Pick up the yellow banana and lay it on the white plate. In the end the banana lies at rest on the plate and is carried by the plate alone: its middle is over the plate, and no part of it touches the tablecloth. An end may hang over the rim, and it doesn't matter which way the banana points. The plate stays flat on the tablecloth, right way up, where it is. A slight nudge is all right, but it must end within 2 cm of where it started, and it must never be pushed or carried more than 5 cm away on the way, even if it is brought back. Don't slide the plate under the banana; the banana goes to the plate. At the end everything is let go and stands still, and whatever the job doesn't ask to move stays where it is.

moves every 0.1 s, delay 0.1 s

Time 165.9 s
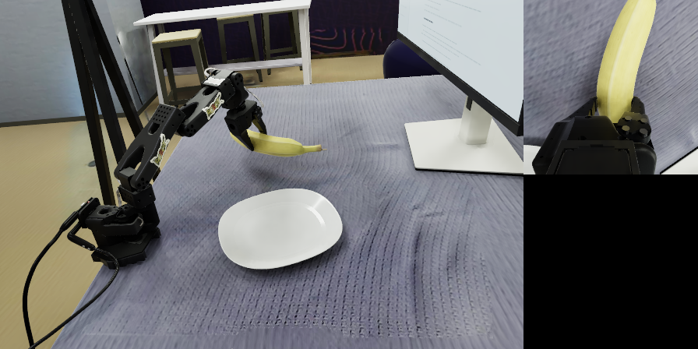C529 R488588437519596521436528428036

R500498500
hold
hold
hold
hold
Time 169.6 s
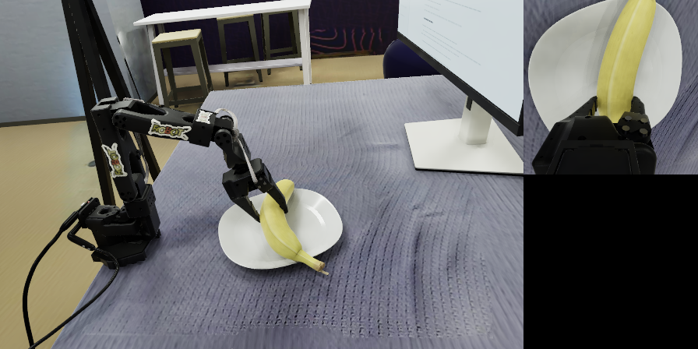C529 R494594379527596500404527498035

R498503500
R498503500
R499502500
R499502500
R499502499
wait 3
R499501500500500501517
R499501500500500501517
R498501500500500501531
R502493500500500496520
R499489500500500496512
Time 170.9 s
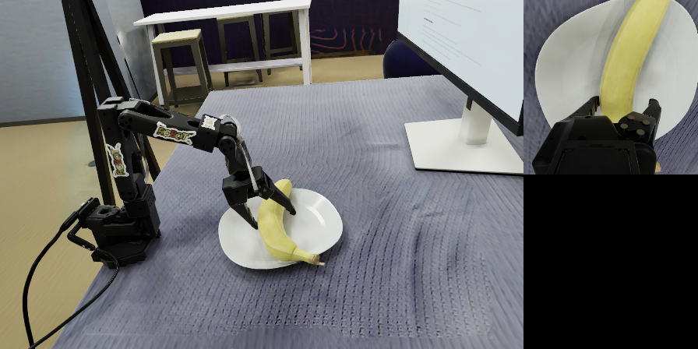C529 R492597379520598500402520498060

R497486500
R493475500
R489467500
R488462500
R486462500
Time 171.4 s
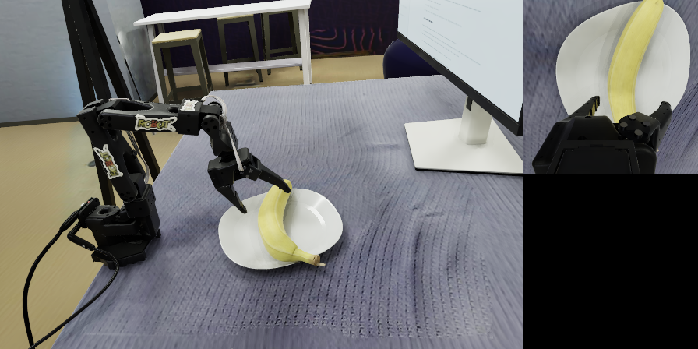C529 R486585379520598500402520498067

R487470500
R488478500
R494488500
R499494500
R500497500
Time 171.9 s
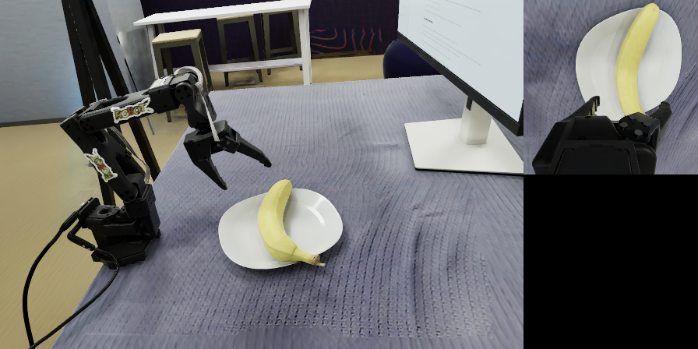C529 R482577379522598500402522498067

R500497500
R500497500
R500497500
R500497500
hold
hold
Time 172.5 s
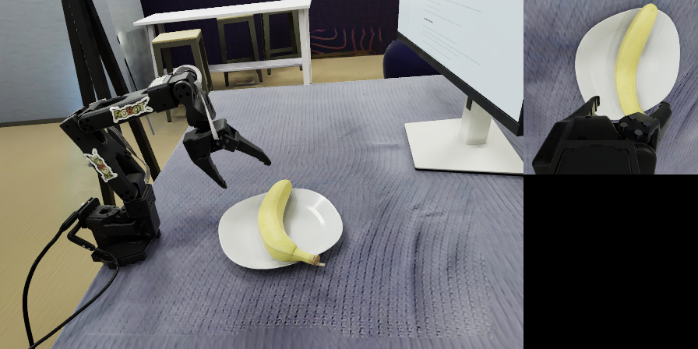C529 R482576379522597500403522498067

hold
hold
hold
hold
hold
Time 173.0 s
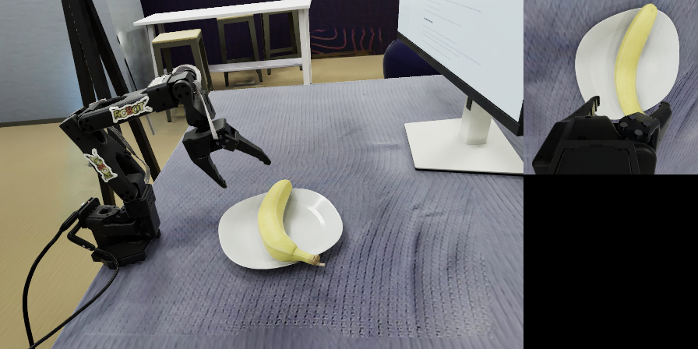C529 R482576379523597500403523498067

hold
hold
hold
hold
hold
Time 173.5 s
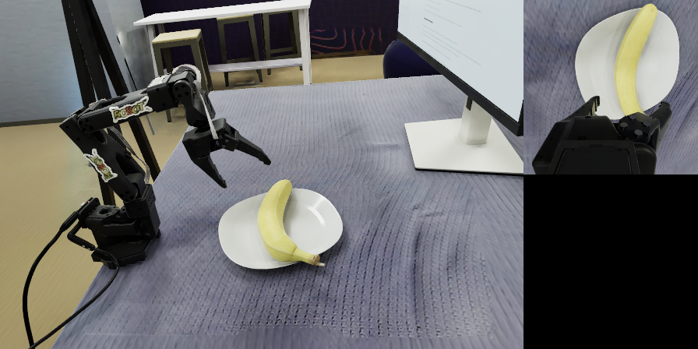C529 R482576379523597500403523498067

hold
hold
hold
hold
hold
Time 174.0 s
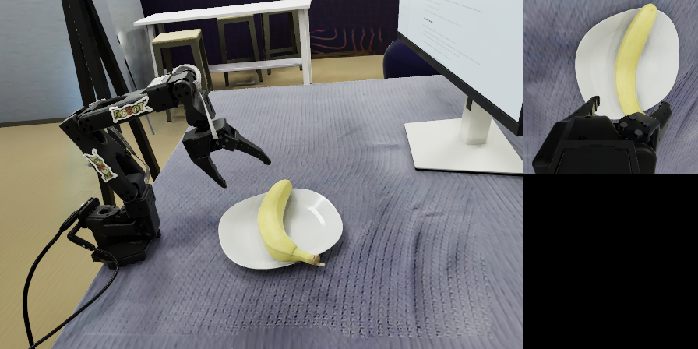C529 R482576379523597500403523498067

done
